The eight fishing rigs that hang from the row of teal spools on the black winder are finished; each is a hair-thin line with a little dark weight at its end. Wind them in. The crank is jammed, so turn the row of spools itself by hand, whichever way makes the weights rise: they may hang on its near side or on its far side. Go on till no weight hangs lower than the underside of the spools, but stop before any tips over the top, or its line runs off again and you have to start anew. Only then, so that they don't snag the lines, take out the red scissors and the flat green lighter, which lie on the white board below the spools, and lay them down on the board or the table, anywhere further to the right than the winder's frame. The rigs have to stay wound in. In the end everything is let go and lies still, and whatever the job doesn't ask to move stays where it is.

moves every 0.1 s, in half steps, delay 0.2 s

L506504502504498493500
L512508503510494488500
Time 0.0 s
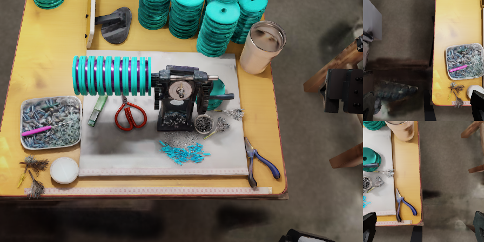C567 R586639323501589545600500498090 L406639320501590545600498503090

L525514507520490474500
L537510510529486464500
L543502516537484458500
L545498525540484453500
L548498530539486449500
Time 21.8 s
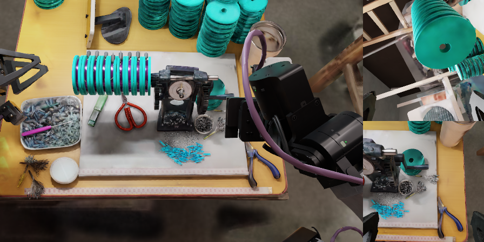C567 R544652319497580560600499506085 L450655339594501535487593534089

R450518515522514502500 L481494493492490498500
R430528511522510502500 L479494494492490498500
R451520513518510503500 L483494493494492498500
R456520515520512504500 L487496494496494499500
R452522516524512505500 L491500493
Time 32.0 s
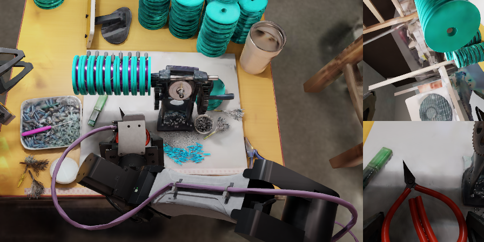C567 R494693317495560580599496510075 L446652339591501542485594530089

R512464489506506508500
R505462497507506510500
R498458501509504511500
R495456503511504513500
R493456502511504513500
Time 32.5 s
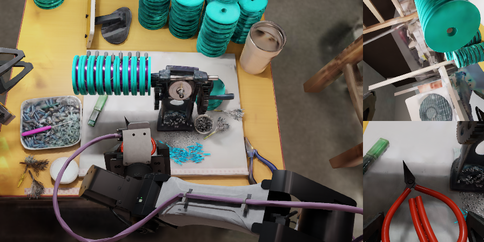C567 R497693313497562578599493509075 L446652339591501542485594530089

R493456502512504516500
R493454504512504516500
R491454504512504516500
R491454504512504516500
R491454504512504516500
R491454504512504516500
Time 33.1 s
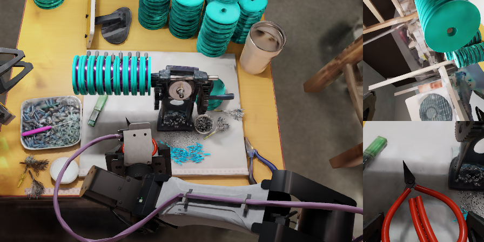C567 R497693313498563578599492509075 L446652339591501542485594530089

R491454504512504516500
R500500500500500500500
R500500500500500500500
R502506501
R502506501
R513502497499496498500
R524498494497494497500
R549488489492486500500
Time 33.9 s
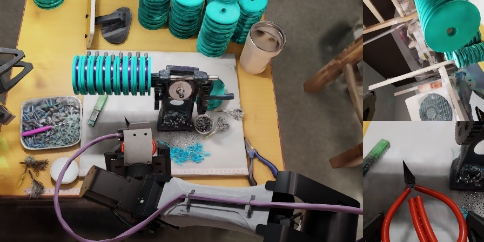C567 R497693313497563578599494509075 L446652339591501542485594530089

R560470486491478504500
R548468491492480506500
R548470491492476506500
R549478489491472504500
R566482485487470501500
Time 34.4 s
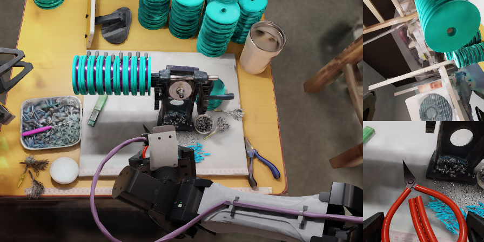C567 R509690309489567573598495519075 L446652339591501542485594530089

R567478490488470499500
R569482492488468497500
R572492489488466492500
R576500490486466490500
R575502492486464490500
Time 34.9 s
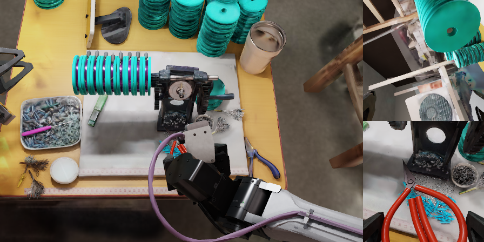C567 R526685309479572566595500531075 L446652339591501542485594530089

R573504493486462490500
R571504491486460490500
R567504490486458490500
R563504491488456492500
R558506500491460495500
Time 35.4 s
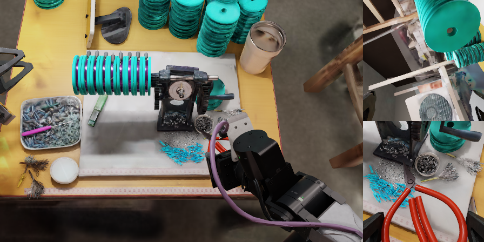C567 R545684310476577559592499540075 L446652339591501542485594530089

R553500511496464499500
R540494520501468502500
R535490539509476507500
R532486557516484509500
R532482569522490510500
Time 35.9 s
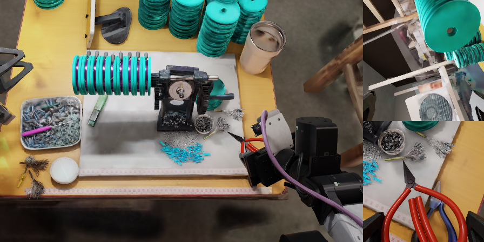C567 R562688312475582551589500545075 L446652339591501542485594530089

R531482588530498511500
R530482600537502510500
R526484601537504510500
R521494604538508511500
R512504603538512511500
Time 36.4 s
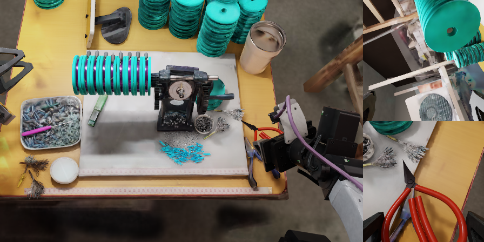C567 R570692323474579556591502540075 L446652339591501542485594530089

R509508600538514511500
R506492581535510510500
R505482576536510506500
R503480571534510505500
R502492565530510504500
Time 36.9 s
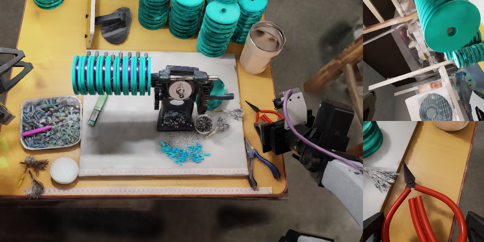C567 R573697335475570567594502533075 L446652339591501542485594530089

R501496554526508505500
R502490551524508503500
R502484546522506502500
R501484542520506502500
R500486537520504504500
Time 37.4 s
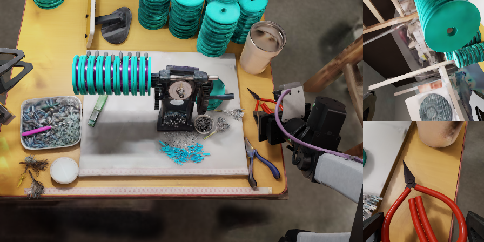C567 R574700343478564574596501527075 L446652339591501542485594530089

R500490535518504503500
R499490533518504503500
R497488526514502502500
R498484520514500502500
R498484516512500501500
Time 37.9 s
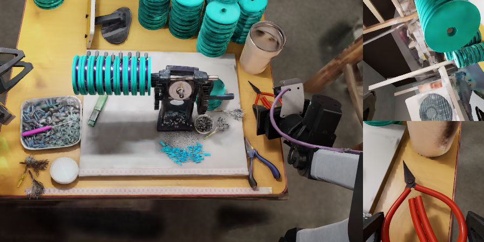C567 R574701346480560577597501524075 L446652339591501542485594530089

R498486514510500501500
R497490512508500500500
R497492512508498500500
R497492512508498500500
R497492510508498500500
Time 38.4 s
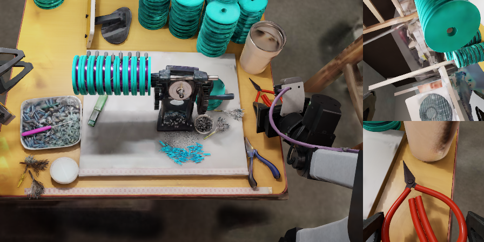C567 R574700347481559579597500523075 L446652339591501542485594530089

R495492509506498502500
R495492509506498502500
R497492510506498502500
R495492509506498500500
R495492509506498500500
R497492510506498502500
R497492510506498502500
R495496511508498502500
R494500513508498502500
R491512518508498500500
R488516520510498501500
R490512520510498501500
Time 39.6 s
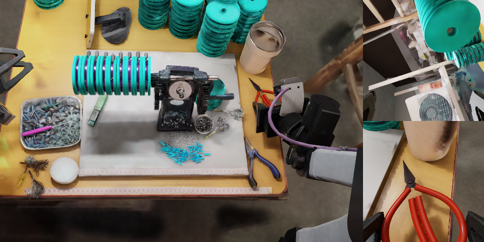C567 R574702348481559579597501523075 L446652339591501542485594530089

R494504521512498501500
R495496524515498500500
R493498523514498502500
R492498523514498502500
R492494521512498501500
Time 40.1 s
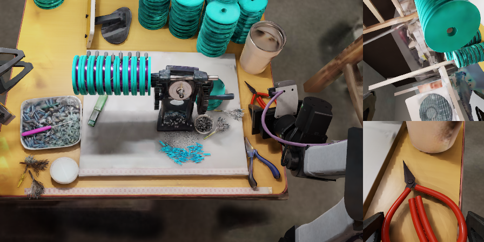C567 R573707349480559578597501524075 L446652339591501542485594530089

R493492519512498501500
R493496519510500501500
R495496517510500501500
R496496515510500501500
R497494512508498500500
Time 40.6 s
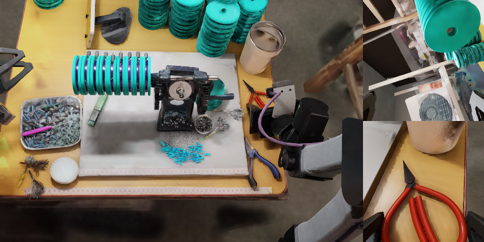C567 R572708350480557580597501524075 L446652339591501542485594530089

R497494510506498500500
R498494508
R496494507
R498494508
R498494508
R498494508
R496494507
R496494507
R498494508
R498494508
R498494508
R498494508
R496494507506498500514
R498494508506498502509
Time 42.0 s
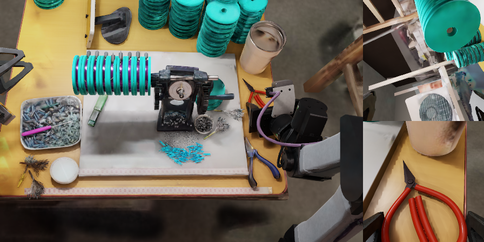C567 R572708350480556580597501524075 L446652339591501542485594530089

R496496507504498501505
R497498503
R495498503
R497498503
R497498503
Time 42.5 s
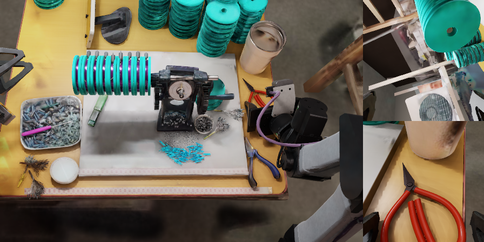C567 R572708351480555581597500524084 L446652339591501542485594530089

R498488501
R498478499498498499500
R497454489494496500500
R500430479490494499500
R495420453483490495500
R488432424471488494500
R479468398460488493494
R471496388454488493494
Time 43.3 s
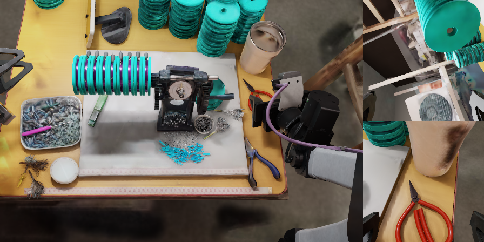C567 R572691348479554581596497526084 L446652339591501542485594530089

R469514387452490493489
R459516395456494494489
R452508403465498492489
R452504412469502493489
R449504423474508495489
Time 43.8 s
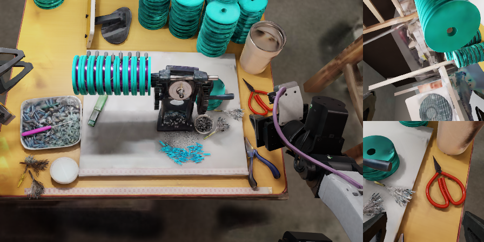C567 R564688331476569568594499534067 L446652339591501542485594530089

R449506431477514493489
R445504439481518495489
R472500461487520496489
R474494474495526496489
R464490481499528498490
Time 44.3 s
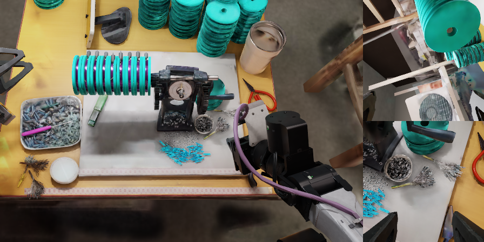C567 R548689317476578557592500539046 L446652339591501542485594530089

R438488478502524499494
R436488492506528502500
R438488505512534501500
R435484515515534504500
R455478520517530507500
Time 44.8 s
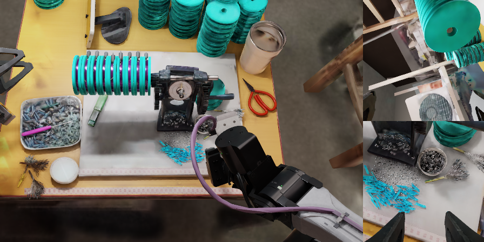C567 R535691311482580557595498532037 L446652339591501542485594530089

R452474524521530508500
R443476524523528508500
R422480519523526507500
R445478520519524507500
R445476524521526508500
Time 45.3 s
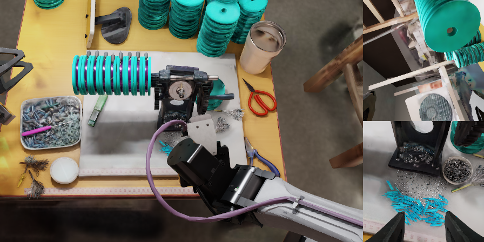C567 R521691312488576564597497523037 L446652339591501542485594530089

R443478524521526506500
R426486521522524504500
R447486518518520503500
R452486522520522504500
R449486525520524502500
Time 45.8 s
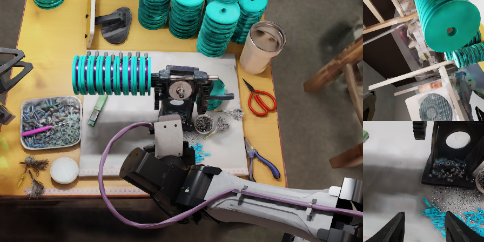C567 R506691314491570571599498513037 L446652339591501542485594530089

R430490526521524500500
R455492519518520497500
R461492520518520495500
R459494520519522493500
R439498524519522493500
